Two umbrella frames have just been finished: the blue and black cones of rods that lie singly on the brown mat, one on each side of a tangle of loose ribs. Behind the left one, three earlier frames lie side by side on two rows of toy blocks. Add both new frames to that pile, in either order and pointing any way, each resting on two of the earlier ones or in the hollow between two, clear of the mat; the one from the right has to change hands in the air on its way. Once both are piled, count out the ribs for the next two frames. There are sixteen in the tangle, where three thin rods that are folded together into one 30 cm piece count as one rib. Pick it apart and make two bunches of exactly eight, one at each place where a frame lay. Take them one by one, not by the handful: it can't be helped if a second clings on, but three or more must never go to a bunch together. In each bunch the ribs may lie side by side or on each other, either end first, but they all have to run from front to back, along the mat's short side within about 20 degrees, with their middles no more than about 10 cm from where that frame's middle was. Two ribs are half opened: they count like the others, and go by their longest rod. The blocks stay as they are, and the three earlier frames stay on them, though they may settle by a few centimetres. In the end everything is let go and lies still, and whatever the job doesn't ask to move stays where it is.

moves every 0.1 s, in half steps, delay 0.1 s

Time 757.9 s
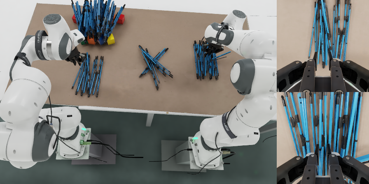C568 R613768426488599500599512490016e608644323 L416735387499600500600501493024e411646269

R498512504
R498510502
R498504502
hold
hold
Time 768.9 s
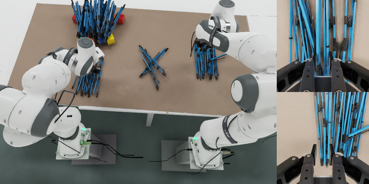C568 R599747420500600500600500493034e603639309 L425770390483598505598517490030e413640290

R378514445503490484509 L498462498
R348518427506484475500 L496426498
R336516416510480471500 L490396497
R335514410514476467500 L473366492499498490500
R339512409516474467500 L463352487499498480500
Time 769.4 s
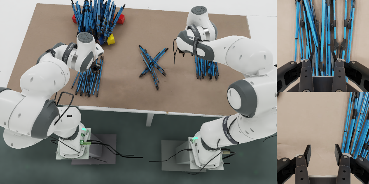C568 R572751412510599500599490504049e599639307 L425762392483598503598518491038e413640288

R345512411516474467500 L459358481498498472500
R348514415514476467500 L460370477498498470500
R350516420512478469500 L474402476498498476500
R347522431510480471500 L488428477499500482500
R362522450508484477500 L505458480499500488500
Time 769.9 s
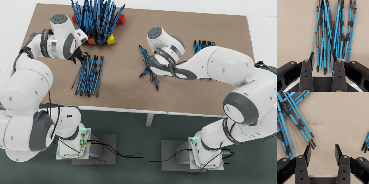C568 R541753394529595510593469520049e592640305 L415740392495600500600505493038e410643276

R375522463507488481500 L513478481501502492500
R415532484505492488500 L517488481502502494500
R448542498503496492500 L517490481502502494500
R481548509 L517490481502502494500
R501548512 L517490481
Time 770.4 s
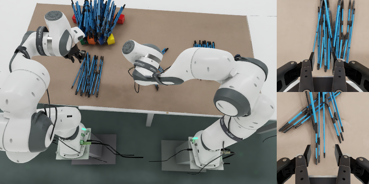C568 R522758386537592514588460527049e584643314 L414737392498600499600502493038e409643275

R507544514 L511490481
R509542513508500501500 L505492486
R511542513508500501500 L501498488
R513544509508500501500 L499504492
R515544507506500502500 L498508494
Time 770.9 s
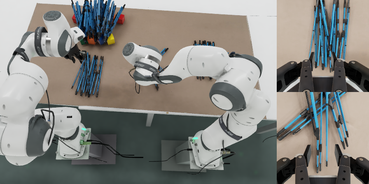C568 R524765388538591513587459527049e583645319 L416735390500600500600500492038e408644273

R515542507506500502500 L498508498
R510532505506500502500 L498504502
R506520504508500501500 L500502506
R502512502508500501500 L501500508
R500508500508500501500 L501500508
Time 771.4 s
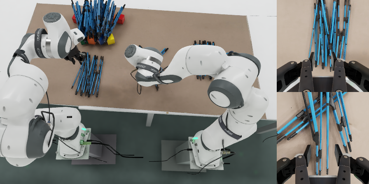C568 R526770389539591513587459527049e582646321 L416736389500600499600500492038e408644271

R500508500506500502500 L501500508
R500508500506500502500 L500500506
R502506498 L500500504
R502504498
hold
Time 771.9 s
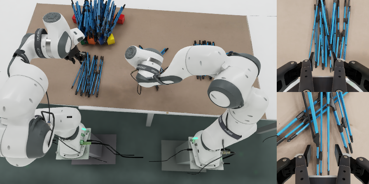C568 R526771389538591515588459526049e582646321 L416735389500600500600500492038e408644271

hold
R500494500
R500494500
R502494500
R502494502
R502494502502500500460
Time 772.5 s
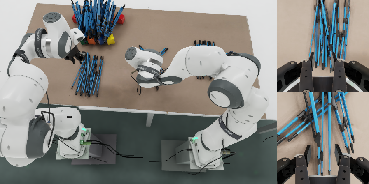C568 R526772389538591515588459525049e582646321 L416735389500600500600500492038e408644271

R502494500502500500460
R502496500502500500460
R502498498500500500467
R502480498500500500473
R502464498500500500473
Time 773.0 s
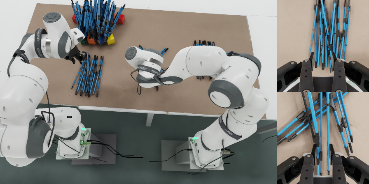C568 R526771389538591516588459525027e583646320 L416735389500600500600500492038e408644271

R508440497500500500473
R516424497
R548434499494502500490
R578452500490506505490
R623472507488510507490
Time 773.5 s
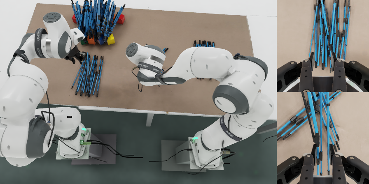C568 R529761391538590519588458523027e586643314 L416736389500600500600500492038e408644272

R657484513489514511490
R674490516489518515490
R678488515489520519490
R675486514491522521490
R669484514492522523490
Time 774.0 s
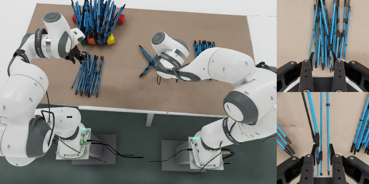C568 R560758397537592511591462515027e594639304 L416736389500600500600500492038e408644272

R666484516492522523490
R664484518492522523490
R660486523494522523490
R656486525493520521490
R640488524493518521490
